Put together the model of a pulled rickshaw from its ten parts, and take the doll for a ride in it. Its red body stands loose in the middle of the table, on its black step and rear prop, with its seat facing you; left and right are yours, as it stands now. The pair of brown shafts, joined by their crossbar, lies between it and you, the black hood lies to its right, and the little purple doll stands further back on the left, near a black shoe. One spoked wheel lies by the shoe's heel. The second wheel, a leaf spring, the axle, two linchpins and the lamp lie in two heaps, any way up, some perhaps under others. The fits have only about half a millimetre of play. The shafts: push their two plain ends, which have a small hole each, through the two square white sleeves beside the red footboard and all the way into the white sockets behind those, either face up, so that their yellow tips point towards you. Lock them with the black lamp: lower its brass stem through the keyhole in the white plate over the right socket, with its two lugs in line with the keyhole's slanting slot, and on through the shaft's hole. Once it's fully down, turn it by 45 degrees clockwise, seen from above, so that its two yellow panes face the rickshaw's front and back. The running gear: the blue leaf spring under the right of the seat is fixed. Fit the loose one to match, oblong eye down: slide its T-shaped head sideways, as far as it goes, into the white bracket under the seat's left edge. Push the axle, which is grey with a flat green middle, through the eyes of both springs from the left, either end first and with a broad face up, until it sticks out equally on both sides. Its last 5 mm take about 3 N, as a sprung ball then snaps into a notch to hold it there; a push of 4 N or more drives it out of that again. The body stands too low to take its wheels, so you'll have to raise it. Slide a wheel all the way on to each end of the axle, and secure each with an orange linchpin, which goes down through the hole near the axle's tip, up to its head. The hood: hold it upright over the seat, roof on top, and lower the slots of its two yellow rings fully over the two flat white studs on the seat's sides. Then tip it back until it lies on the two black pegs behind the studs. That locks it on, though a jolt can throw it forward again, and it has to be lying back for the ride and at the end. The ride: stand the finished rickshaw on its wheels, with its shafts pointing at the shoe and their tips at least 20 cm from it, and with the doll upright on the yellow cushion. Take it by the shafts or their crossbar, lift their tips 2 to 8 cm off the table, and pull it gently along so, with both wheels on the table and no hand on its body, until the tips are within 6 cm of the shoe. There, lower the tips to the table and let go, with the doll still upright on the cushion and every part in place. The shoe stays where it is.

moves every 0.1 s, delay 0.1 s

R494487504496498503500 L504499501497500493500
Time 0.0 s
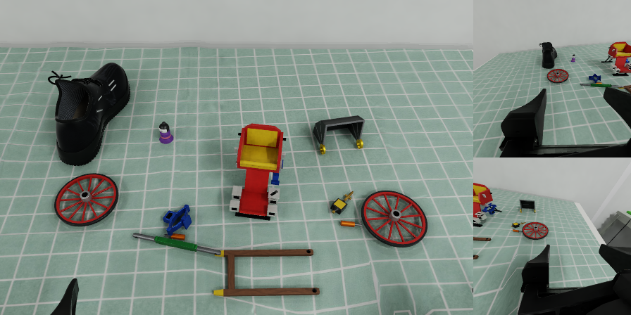C551 R593618294509539591599486496100 L439613292500534594600507498100

R489474508492496506500 L509497502494500487500
R489473508493496506500 L508497502494499487500
R487470512492497507500 L511496502492499485500
R487471515490497507500 L513496503491499483500
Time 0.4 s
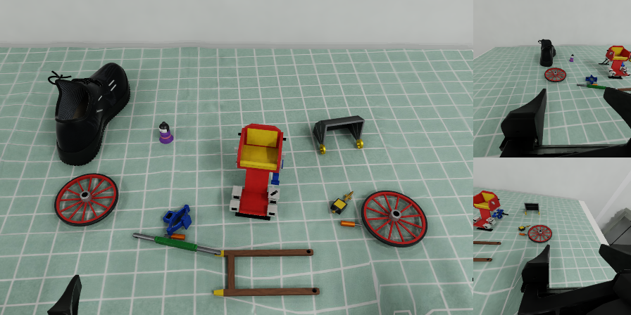C551 R590612295504546589600491500100 L441612293503538593600497498100

R489475514491498505500 L510497502492499486500
R487475518492498505500 L511497503492499485500
R484476521490498505500 L512497504490498484500
R486479519492499505500 L510498503491498486500
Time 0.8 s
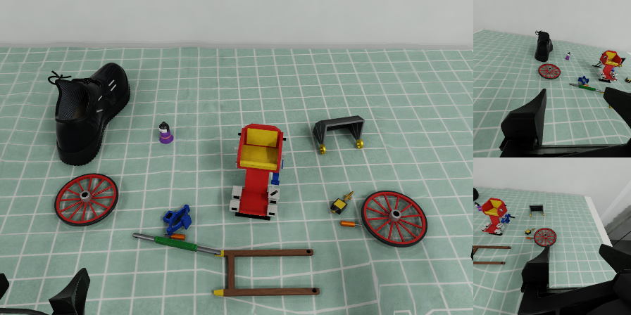C551 R587604300499555584600497503100 L444611293508545589598482500100

R485479522492500503500 L512497504491498485500
R484480526491501502500 L514498504490498485500
R485482525492501502500 L513498504491498486500
R483483527493501502500 L514498504491498486500
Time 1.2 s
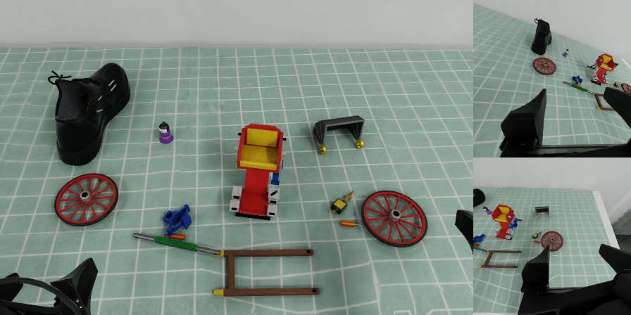C551 R581597308495563578600502504100 L447610295513551585594467505100

R479485529493501501500 L514498505490497485500
R479487528494501501500 L514498505490497486500
R478489529494502501500 L514499505489497487500
R475491530494502500500 L515499505489497487500
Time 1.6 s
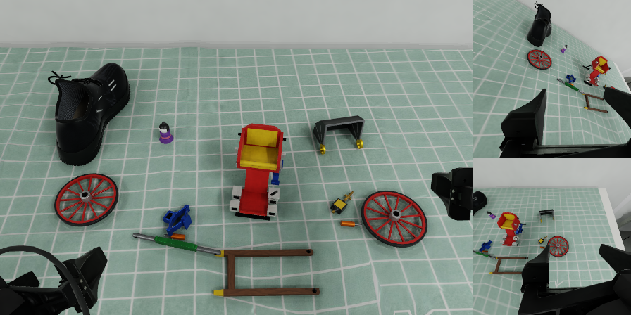C551 R575593316494568573600505503100 L450610296519556581589456510100

R474493530494502500500 L514500505489497488500
R472495529495503499500 L514500505489496489500
R470498529495503499500 L514501506489496489500
R469497528496503499500 L513501506489496489500
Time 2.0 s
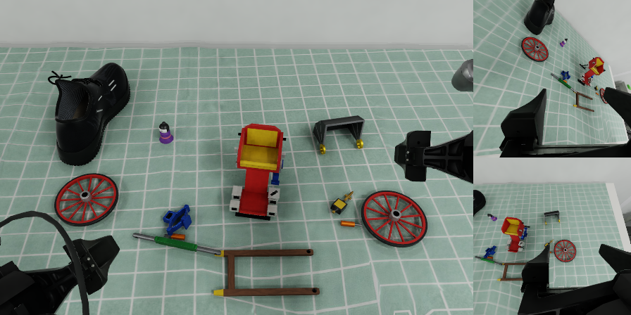C551 R565592327496574567600505501100 L455609297525562574580444520100

R468500527497503499500 L514501506489496490500
R466502526497503499500 L516501506488496489500
R466504525498504498500 L516501506488495488500
R465506523498504498500 L515502506488496490495
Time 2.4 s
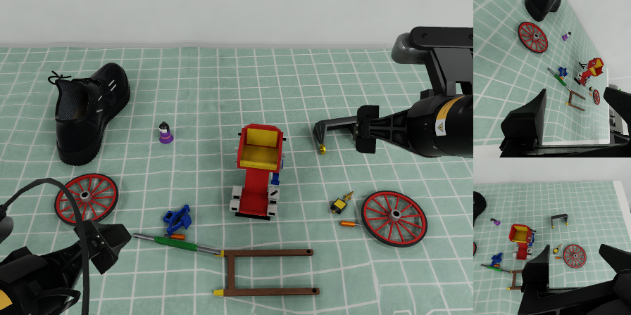C551 R556592335498577564600504498100 L459609299529567569573438529100

R464507521499504498500 L517503506487495489495
R464508519499504498500 L518503505487495489500
R464510517500504498500 L518503505487495489500
R463511515500504498500 L518504505487495489500
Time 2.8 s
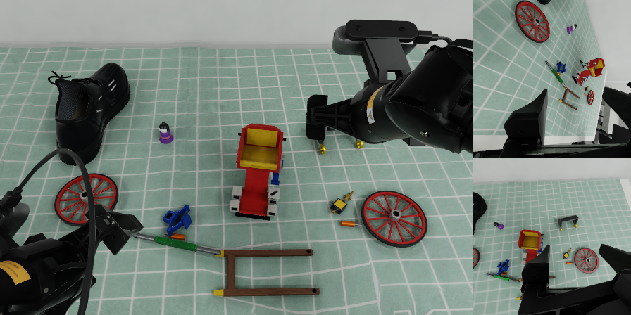C551 R543595342501579562600503495100 L463610301533571562564435541095

R463511514501504498500 L519504505487495490500
R463513512501504498500 L520505505486495490500
R463514510502504498500 L520505505486494491500
R464514508502504498500 L519506505486495491500
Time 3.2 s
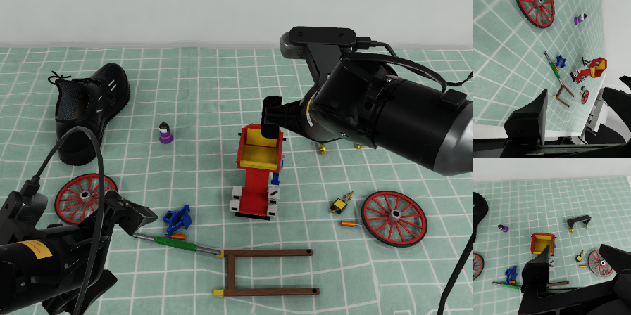C551 R530600347504579561600501491100 L468611303538575554554435553095

R463515506502504499500 L520506504486494491500
R463517504503504499500 L520507504486494491500
R464517503503504499500 L521507503486494492500
R477510501503503499500 L524509504484493491500
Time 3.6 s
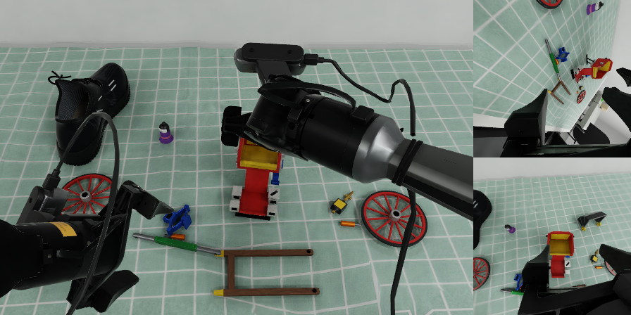C551 R516608349507578562599501488100 L474613306542579545543439567095

R490503501502502499500 L527511504481492490500
R499497501 L530512504479490490500
R501495502 L531513504479490490500
R501496502 L531515502478490491500
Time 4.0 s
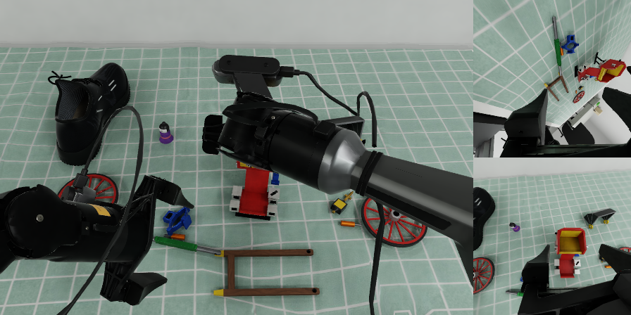C551 R511611349508577563599501487100 L482617308546582533531450581095

R501496501 L532516501478490492500
R501497501 L532518500478489493500
L533519499478489493500
L531519498479489494500
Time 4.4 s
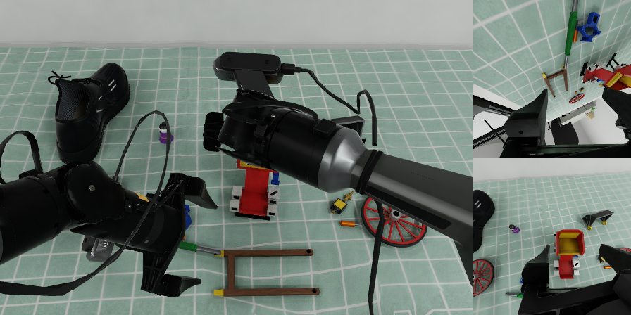C551 R511609349509576564599500486100 L491622309549585521517467593095

L528517498481491495500
L523514497484492496500
L515509496489495498500
L513508495490496498495
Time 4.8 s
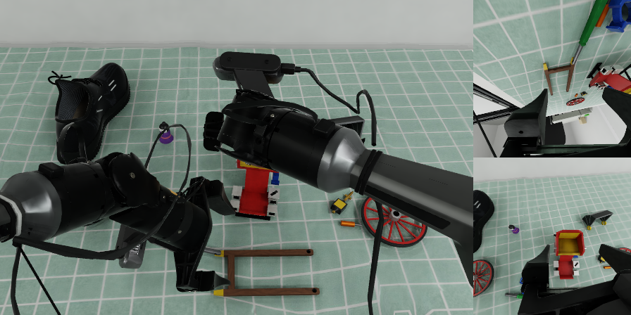C551 R511609349509576564599500486100 L499627310552585512505483598095

L513508495491497498495
L513508495491497498500
L512508495492497499500
L511507495492498499500
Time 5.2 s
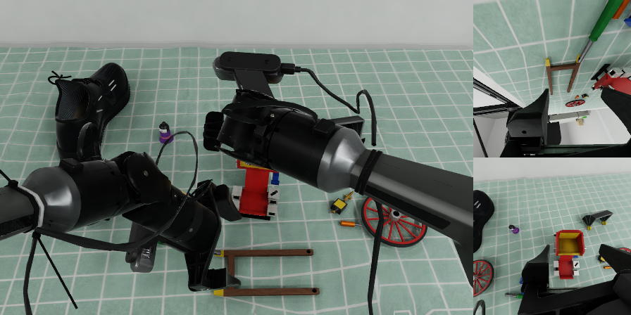C551 R511609349509576564599500486100 L502629310552585508501490600091

L511507495492498499500
L511507495492498499500
L509506495493498499500
L507504495495499499500
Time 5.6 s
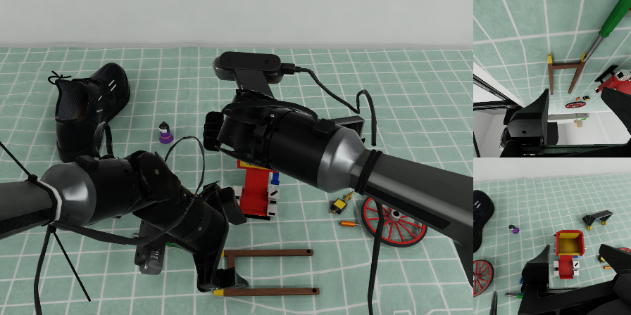C551 R511609349509576564599500486100 L504631310553585504498496600091

L505502496496499499500
L504502496497500499500
L504502496
L504502496
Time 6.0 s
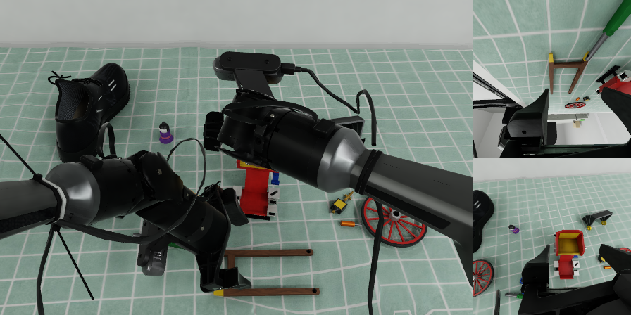C551 R511609349509576564599500486100 L505631310553585504497497600091

L503501496
L502500497
hold
hold
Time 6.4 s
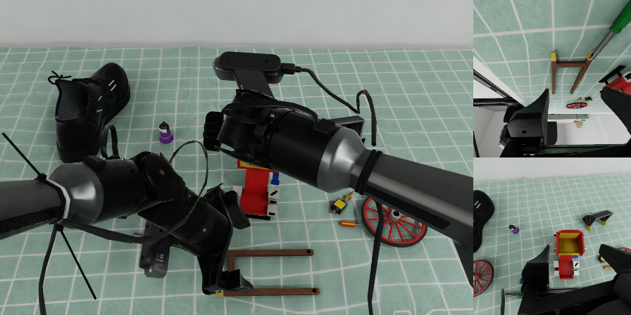C551 R511609349509576564599500486100 L505631309553584502498499600091

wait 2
R503508508 L506510499
R504515514500501500500 L510518497500501501500
R504516514 L510519498
R503515515501501501500 L508518500
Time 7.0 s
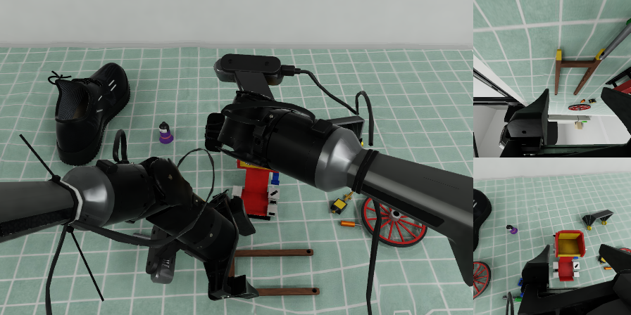C551 R512611350510577564599499485100 L507634307554584499498502600091

R501512513 L507516501
R501510512 L506514501
R501510510 L504513501
R501509509 L503511501
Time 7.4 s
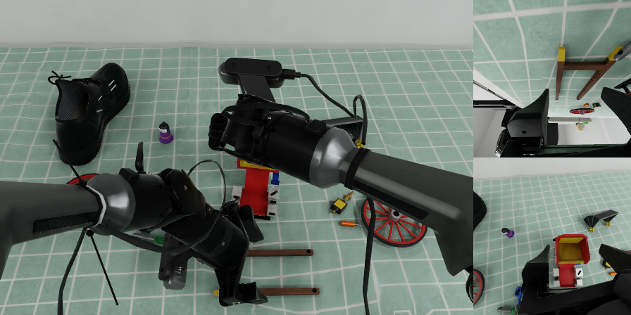C551 R513615354511576564599500484100 L511639307553584499499502600091

R501509508 L502510501
R500508508 L503510502
R500507508 L503510502
R499506507 L502508502
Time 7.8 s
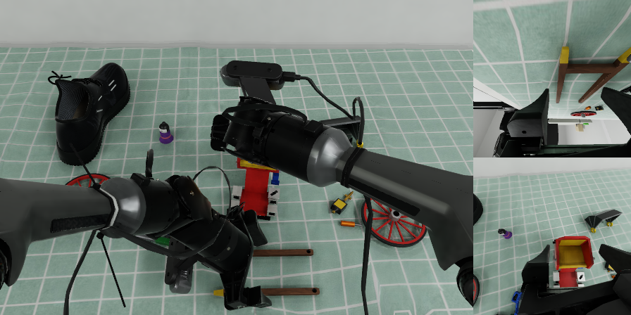C551 R514618356511576564599499483100 L513642306553585499499502600091

R499503506 L501505503
R499501505 L499503503
R498499504 L498503503
R498499504 L498503503
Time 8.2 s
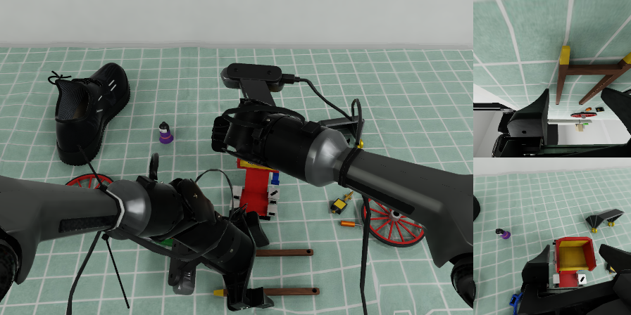C551 R514619357511577563599499483100 L513643307553585500498501600091

R499499504 L498503503
R499499503 L498502502
L498502501
L499502501
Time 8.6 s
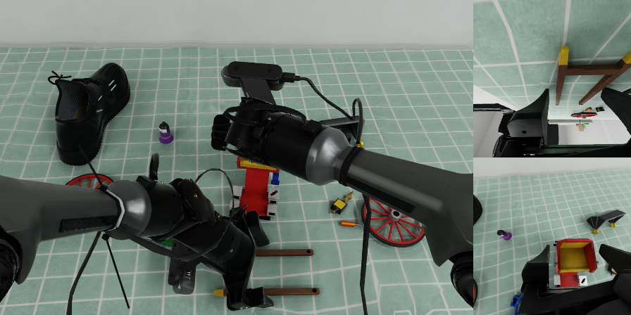C551 R514619358510576564599500484100 L513643307553585500499500600091

L499502500
L499501500
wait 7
R500500500500500501460 L497501500
R500500500500500501460 L496501500
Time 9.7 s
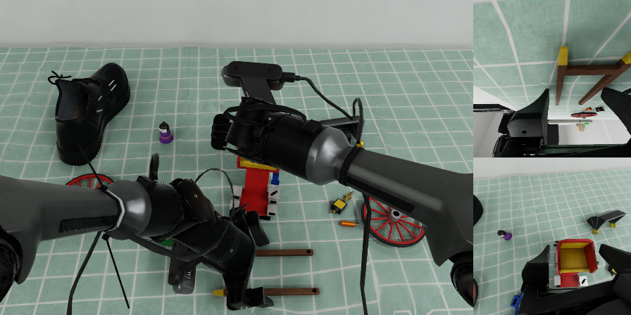C551 R513619358510576564599501484093 L513643307553585500499500600091

R500500500500500500460 L496501500
R501501499500500500460 L496501500
R500501499500500500460 L496501500500500500460
R500501499500500500460 L496501500500500500460
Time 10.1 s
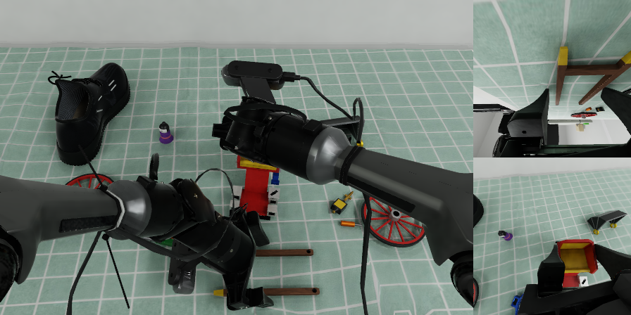C551 R513619358510576564599501484072 L513643307553585500499500600083

L497501499500500500460
L498501499500501500460
L498501499500501500460
L498501499500501501460
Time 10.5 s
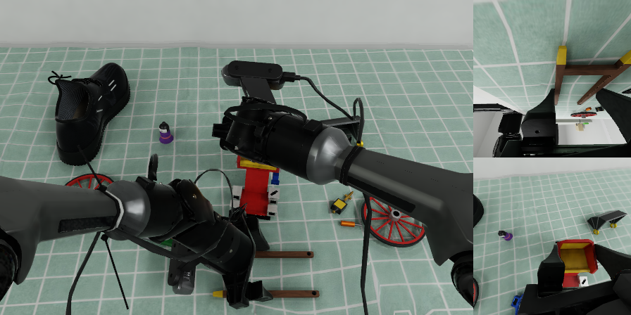C551 R513619358509576564599501484072 L513643307554584500499500600072

L498500499
hold
hold
hold
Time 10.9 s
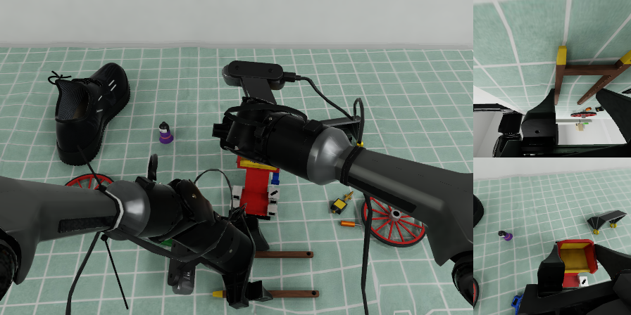C551 R513619358509576564599501484072 L513643307554584500499500600072

hold
hold
hold
L508499498
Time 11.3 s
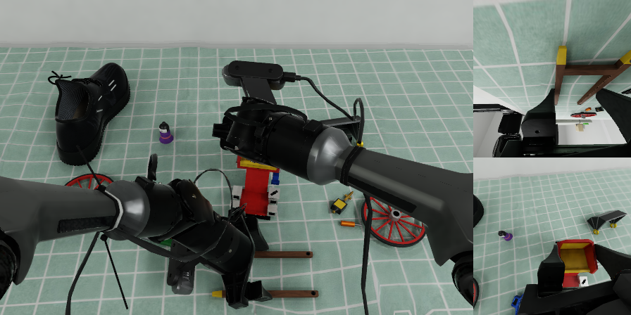C551 R513619358509576564599501484072 L513643307553585500499500600072

L516499496
L516486496501501499490
L516473495
L505461494507506498490
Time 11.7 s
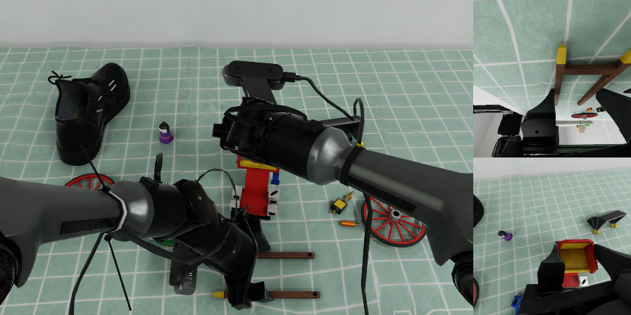C551 R513619358509576564599501484072 L514643306551586501499500600072

L497451493513510496490
L491449491517513495490
L488453487518515496490
L486458486518515496490
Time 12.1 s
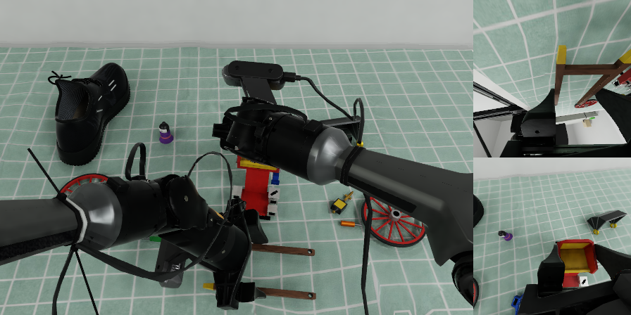C551 R513619358509576564599501484072 L511633305551586506508488599072

L485460486518515497490
L486465486518516498490
L487469486518516499490
L489474487517517500490
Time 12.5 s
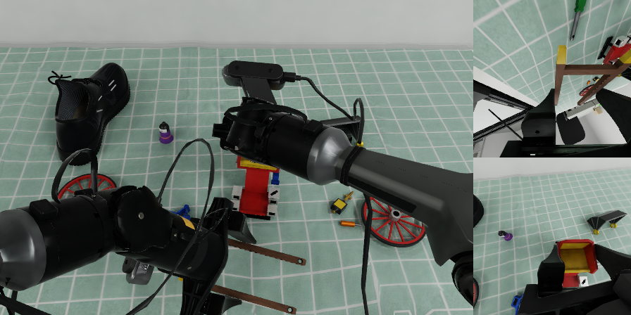C551 R513619358509576564599501484072 L504623300553584513525469592072

L492477487517518500490
L495481488516518501490
L496484489515518502490
L499487491514519503490
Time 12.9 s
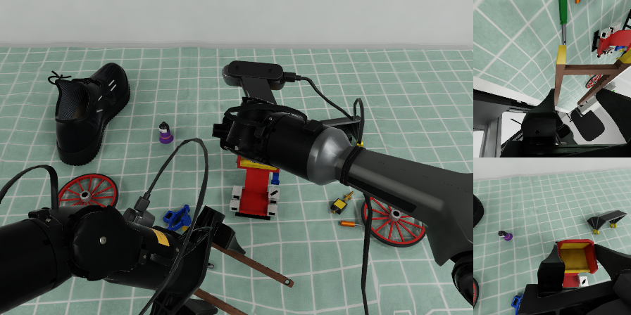C551 R513619358509576564599501484072 L498619295552583518546455576072

L502489491514520504490
L504491491513521504490
L505492491512520504490
L505492492512520504490
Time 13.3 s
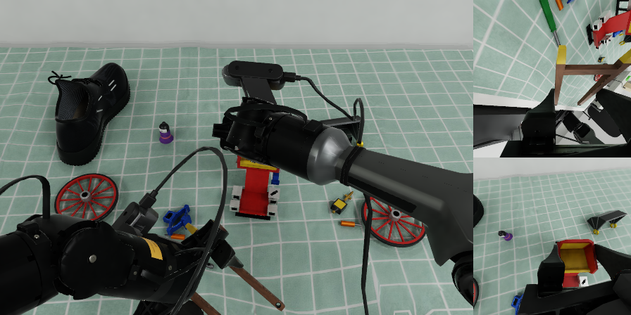C551 R513619358509576564599501484072 L496619293549585519565450557072

L506491493512520504490
L505491493512521504490
L505492493512521504490
L505492494512521504490
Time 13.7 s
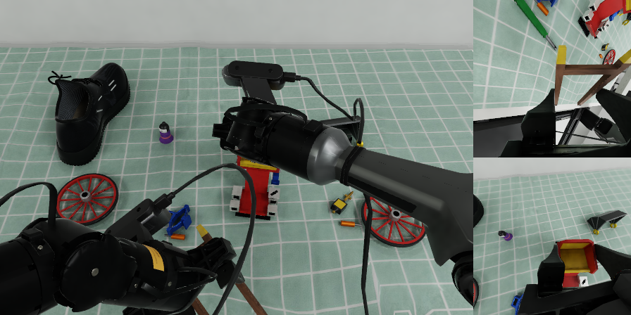C551 R513619358509576564599501484072 L495620291546587519579450535072

L505492494512521505490
L505491494512521505490
L505491494511521504490
L506491495511521504490
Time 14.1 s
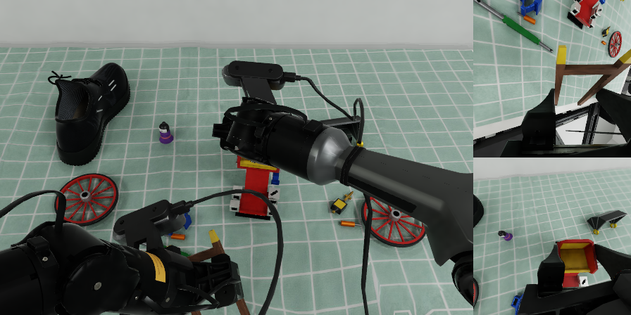C551 R513619358509576564599501484072 L494621290543588519589455509072

L506491495511521504490
L505491495512520504490
L505491496512520504490
L505491496511520504490
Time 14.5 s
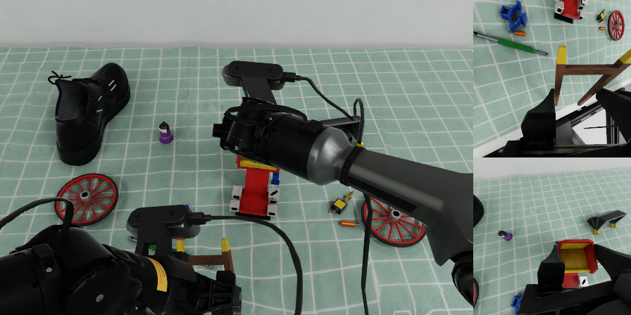C551 R513619358509576564599501484072 L494621289540590520592462486072

L506491496511521503490
L506490496511521504490
L506490496511521504490
L505490497511520504490
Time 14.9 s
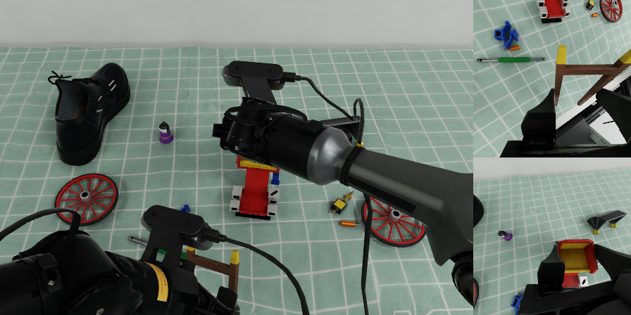C551 R513619358509576564599501484072 L493622288537590521588473461072

L505490497511520504490
L505490497511520504490
L506490497511521504490
L506490497510521504490
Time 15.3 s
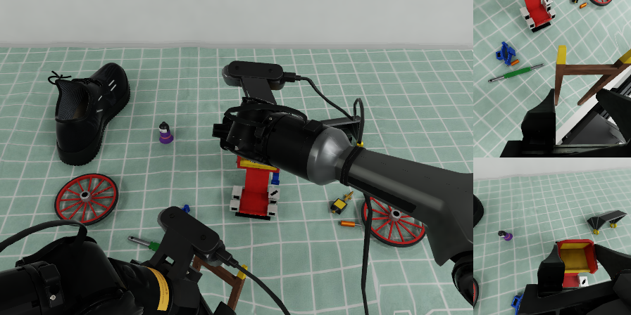C551 R513619358509576564599501484072 L492622288534591524577488437072

L506490497510521504490
L506490497507514501490
L506490497504507499490
L507490497501502497490
